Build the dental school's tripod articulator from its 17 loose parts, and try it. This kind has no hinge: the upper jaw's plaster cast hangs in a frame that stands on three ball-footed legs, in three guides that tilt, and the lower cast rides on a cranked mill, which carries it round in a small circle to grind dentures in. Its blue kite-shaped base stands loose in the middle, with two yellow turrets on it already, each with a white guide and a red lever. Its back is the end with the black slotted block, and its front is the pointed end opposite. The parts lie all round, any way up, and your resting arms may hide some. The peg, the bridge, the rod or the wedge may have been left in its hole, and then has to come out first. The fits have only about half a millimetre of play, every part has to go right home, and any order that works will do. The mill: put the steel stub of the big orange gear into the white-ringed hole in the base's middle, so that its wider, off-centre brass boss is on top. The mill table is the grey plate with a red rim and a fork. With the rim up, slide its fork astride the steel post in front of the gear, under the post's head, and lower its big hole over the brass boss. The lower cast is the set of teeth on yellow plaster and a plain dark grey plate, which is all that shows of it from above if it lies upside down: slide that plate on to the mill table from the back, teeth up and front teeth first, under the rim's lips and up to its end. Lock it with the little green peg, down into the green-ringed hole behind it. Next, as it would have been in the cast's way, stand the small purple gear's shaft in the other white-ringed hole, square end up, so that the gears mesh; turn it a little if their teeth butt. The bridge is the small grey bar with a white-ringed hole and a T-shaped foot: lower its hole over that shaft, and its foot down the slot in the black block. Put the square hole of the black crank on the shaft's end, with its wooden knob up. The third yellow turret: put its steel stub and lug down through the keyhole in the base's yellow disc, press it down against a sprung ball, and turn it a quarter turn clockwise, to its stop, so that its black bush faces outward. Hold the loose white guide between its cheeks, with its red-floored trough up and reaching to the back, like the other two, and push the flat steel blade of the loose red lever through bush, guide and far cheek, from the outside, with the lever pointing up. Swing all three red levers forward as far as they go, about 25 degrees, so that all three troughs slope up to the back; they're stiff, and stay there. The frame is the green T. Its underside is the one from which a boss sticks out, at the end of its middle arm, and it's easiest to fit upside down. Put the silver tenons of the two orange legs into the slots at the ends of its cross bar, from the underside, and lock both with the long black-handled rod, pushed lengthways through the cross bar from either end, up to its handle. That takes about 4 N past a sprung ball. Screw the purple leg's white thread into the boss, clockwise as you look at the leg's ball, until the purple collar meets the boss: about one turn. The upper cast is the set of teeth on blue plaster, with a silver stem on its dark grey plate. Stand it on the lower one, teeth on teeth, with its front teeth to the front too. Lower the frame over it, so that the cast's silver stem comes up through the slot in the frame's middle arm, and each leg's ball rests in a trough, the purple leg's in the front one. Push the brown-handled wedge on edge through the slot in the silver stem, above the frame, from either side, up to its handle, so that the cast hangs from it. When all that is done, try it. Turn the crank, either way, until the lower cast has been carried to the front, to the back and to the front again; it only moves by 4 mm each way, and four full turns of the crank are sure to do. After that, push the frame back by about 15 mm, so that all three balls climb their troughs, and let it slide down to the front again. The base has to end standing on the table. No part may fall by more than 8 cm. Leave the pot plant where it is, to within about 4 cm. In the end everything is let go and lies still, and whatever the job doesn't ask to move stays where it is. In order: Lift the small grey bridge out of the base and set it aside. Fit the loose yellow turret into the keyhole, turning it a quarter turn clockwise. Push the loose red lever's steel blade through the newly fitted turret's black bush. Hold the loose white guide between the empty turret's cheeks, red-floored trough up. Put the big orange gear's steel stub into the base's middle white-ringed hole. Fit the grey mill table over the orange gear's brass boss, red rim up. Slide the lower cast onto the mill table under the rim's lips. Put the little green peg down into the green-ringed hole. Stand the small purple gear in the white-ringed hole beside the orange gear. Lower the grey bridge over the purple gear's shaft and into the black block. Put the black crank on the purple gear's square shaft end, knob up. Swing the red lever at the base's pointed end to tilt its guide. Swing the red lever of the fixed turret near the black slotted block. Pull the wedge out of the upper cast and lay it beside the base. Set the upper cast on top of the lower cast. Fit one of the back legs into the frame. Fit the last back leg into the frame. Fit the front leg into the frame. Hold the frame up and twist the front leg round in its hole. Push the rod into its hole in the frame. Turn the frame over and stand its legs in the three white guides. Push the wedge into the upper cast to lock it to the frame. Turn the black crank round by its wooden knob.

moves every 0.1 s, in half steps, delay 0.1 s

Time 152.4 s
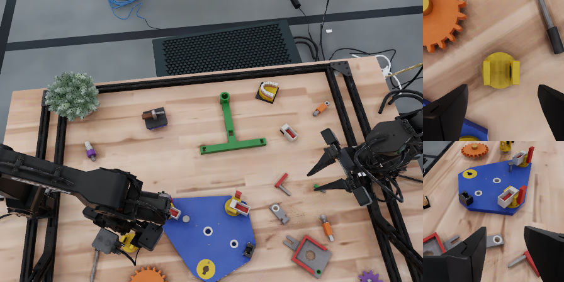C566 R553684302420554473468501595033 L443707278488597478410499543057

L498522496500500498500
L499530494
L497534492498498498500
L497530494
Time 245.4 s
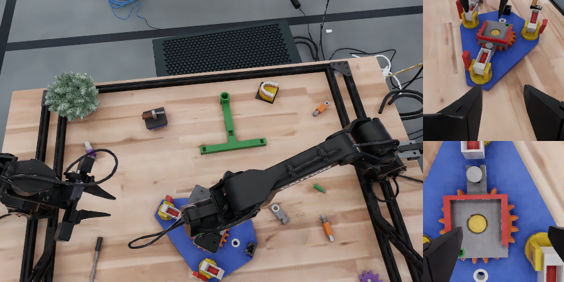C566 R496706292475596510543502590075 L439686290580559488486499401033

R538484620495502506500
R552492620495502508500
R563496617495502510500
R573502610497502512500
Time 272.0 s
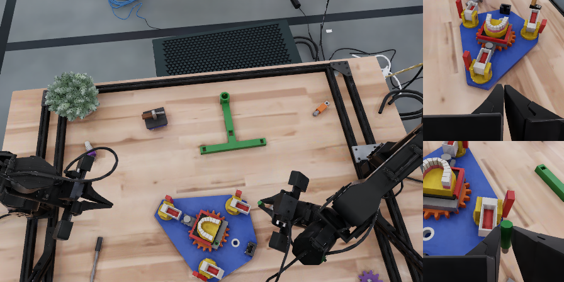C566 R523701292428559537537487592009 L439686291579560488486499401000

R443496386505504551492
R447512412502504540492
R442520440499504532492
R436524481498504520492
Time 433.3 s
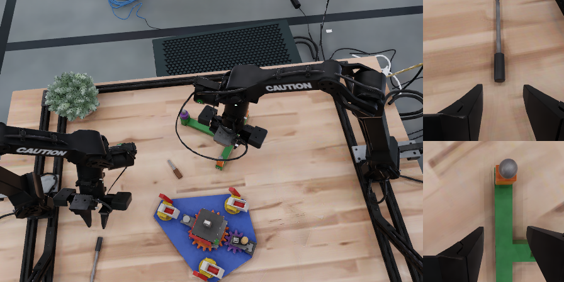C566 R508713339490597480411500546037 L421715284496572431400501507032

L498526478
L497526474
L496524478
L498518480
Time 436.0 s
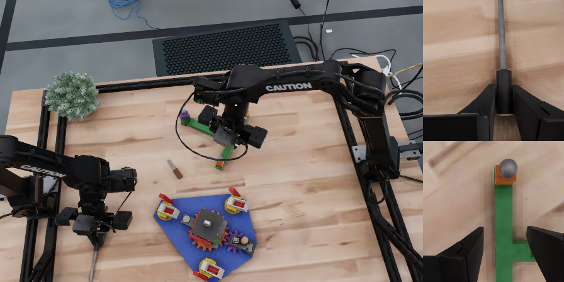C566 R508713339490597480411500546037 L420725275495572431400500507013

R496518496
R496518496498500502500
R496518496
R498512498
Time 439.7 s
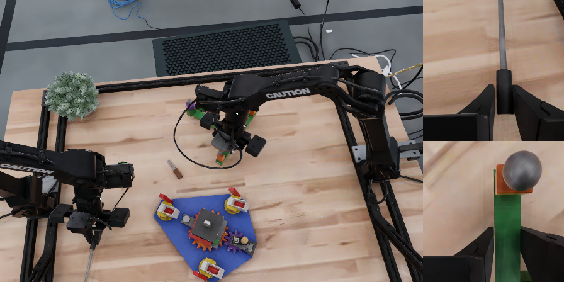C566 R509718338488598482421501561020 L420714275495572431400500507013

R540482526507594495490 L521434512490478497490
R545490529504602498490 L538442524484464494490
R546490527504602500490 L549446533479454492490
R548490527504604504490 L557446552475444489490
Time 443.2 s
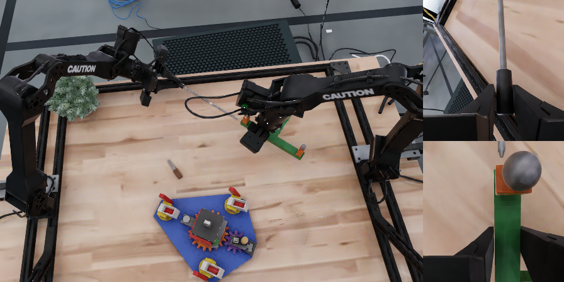C566 R527712350481597516559498581020 L472710390586551500459570442013

L510496497
L508496499
L508496497502500500490
L508496497
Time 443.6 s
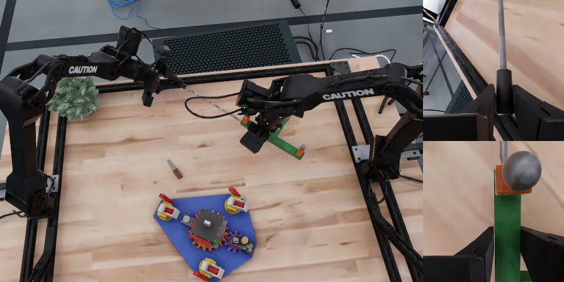C566 R527712350481597516559498581020 L474710390586551500459570442013

L509500495
L507500495
L507500495
L507500495
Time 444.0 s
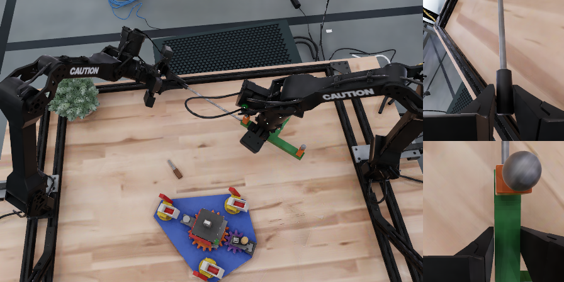C566 R527712350481597516559498581020 L475710389586551501459571443013

L509498493
L507498495
L504500496
L507500495
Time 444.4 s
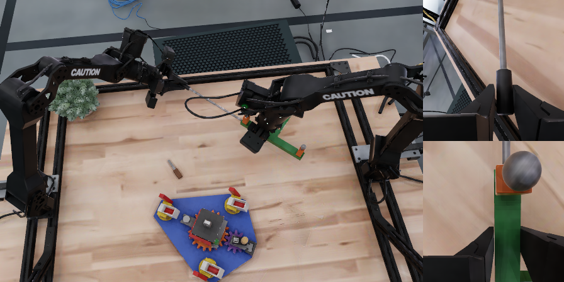C566 R527712350481597516559498581020 L477710388586551501459571443013

L509502493
L509500495
L504500496
L504498496
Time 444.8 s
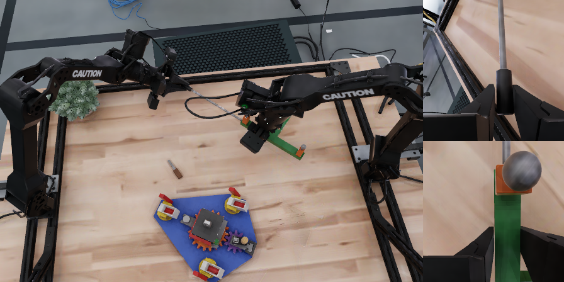C566 R527712350481597516559498581020 L478710387586551501459571443013

L507500495
L509500495
L509500493
L504502496
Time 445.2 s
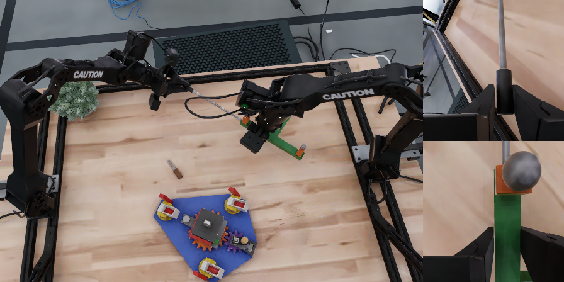C566 R527712350481597516559498581020 L479710386586551501459571443013

L504500496
L507500495
L507502493
L507502495
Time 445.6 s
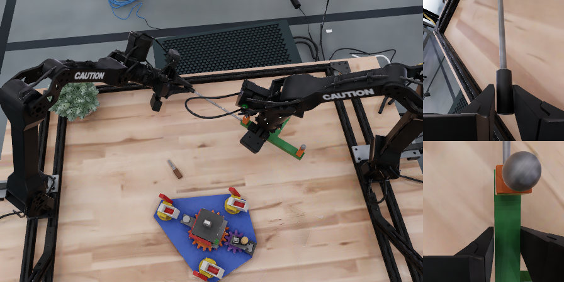C566 R527712350481597516559498581020 L481710385586551501459571443013

L504500496
hold
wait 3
L517500488
L533500475
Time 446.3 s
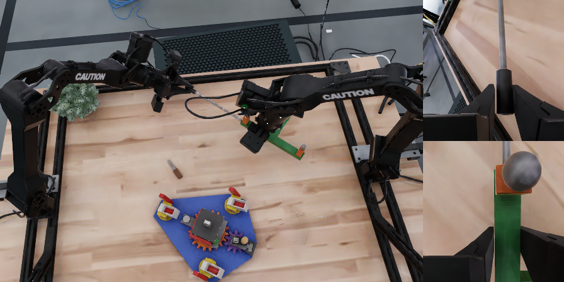C566 R527712350481597516559498581020 L482710384586551501459571443013

L539498470
L539500470
L539502472
L539502472
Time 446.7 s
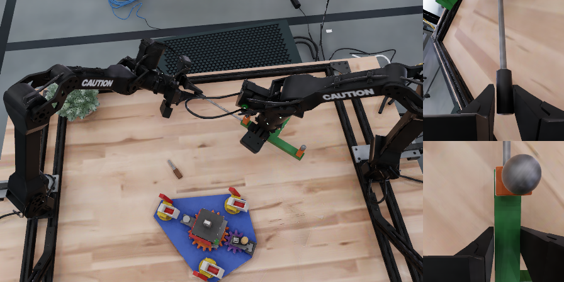C566 R527712350481597516559498581020 L489709379586551501459571443013

L539500472
L539500470
L539500472
L539500472
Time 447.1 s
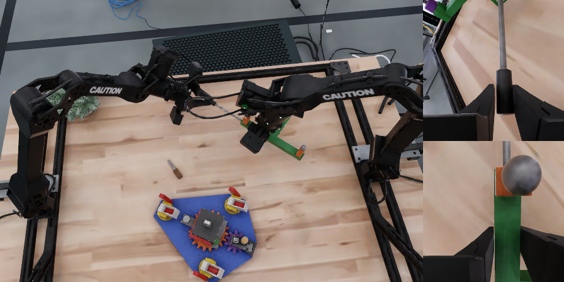C566 R527712350481597516558498581020 L497710373586551502459571443013

L537500474
L530500477
L524502480
L513502489
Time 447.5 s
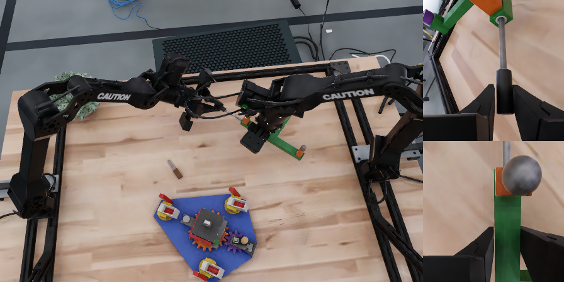C566 R527712350481597516558498581020 L504710369586551502458571443013

L513500491
L513500491
L513500489
L509500491
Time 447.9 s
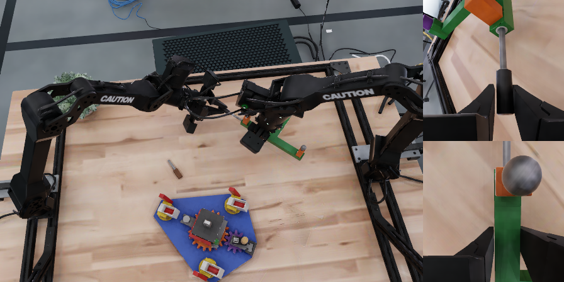C566 R527712350481597516558498581020 L506710367586551502458571443013

L509500493
L509502493
L511500491
L509500491
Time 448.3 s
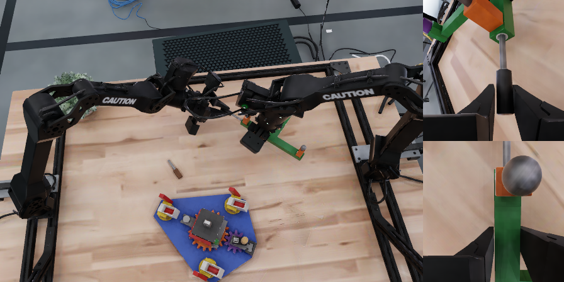C566 R527712350481597516559498581020 L508710366586552502458571443013

L505500494
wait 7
L504500496
L506500497500500498490
L509500493
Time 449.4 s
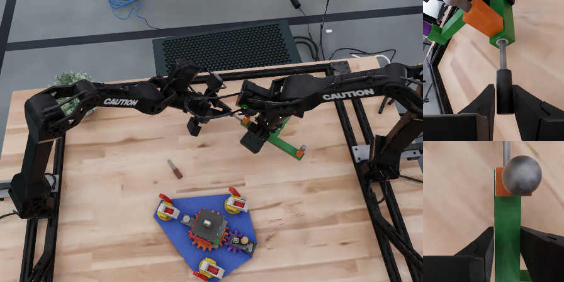C566 R527712350481597516558498581020 L509710365586551502458571443013

L507502495
L507500495
L509498495
L509500495
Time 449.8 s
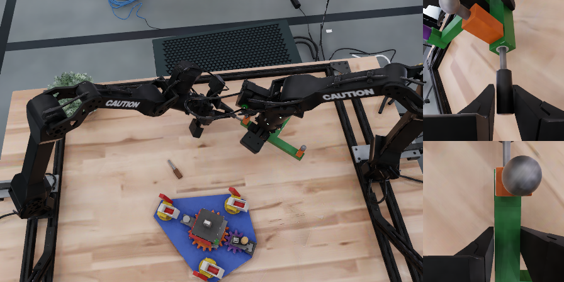C566 R527712350481597516558498581020 L511710364586551502459571443013

L509502495
L507502495
L507500495
L507500495
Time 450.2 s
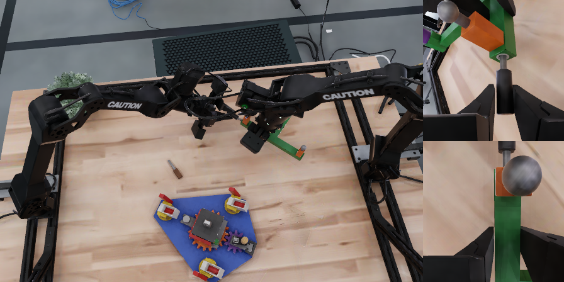C566 R527712350481597516558498581020 L512710362586551502459571443013

L509500495
L509500495
L509500495
L507502495
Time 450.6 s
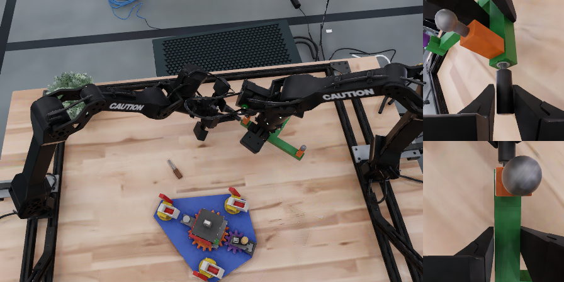C566 R527712350481597516558498581020 L514710361586551502459572444013

L507500495
L507502495
L508500497
L509498493
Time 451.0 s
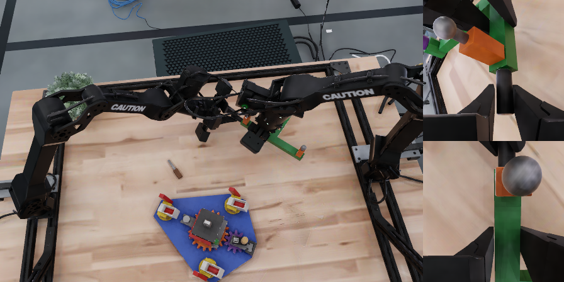C566 R528712350481597516558498581020 L515710361586551502459571443013

L509498493
R496498500 L507498495
R496496500 L505500494
R496498502 L502496496
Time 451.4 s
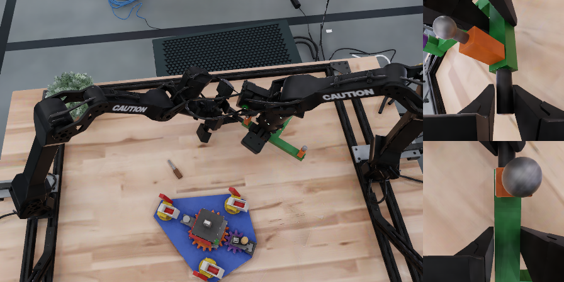C566 R528712350482597515558498581020 L516710360586552503459571443013

R496496502 L502498496
R496498502 L504498496
R496496502 L502498496
R496498502 L503498494
R496496502 L502498496
R496498502 L500498498500500498514
R494496501 L496498502500500500510
R494496501 L494500501500502500508
L493500507
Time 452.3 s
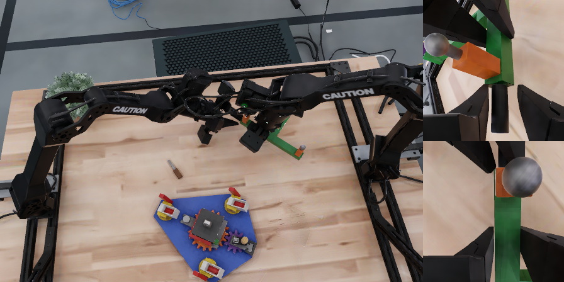C566 R527711351480597516559498581020 L517710359586551501459571443022

R502502498 L496502504
hold
hold
hold
